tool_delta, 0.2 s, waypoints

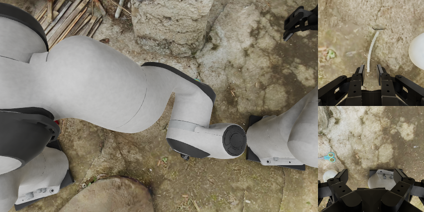R 387 518 349, 0 100 0, 98 0 -21, 85. L 97 810 123, -22 97 14, 49 -1 87, 24. Camera 853, 0 95 30, 100 0 0

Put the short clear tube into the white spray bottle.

R500500500 L503495500501500502501
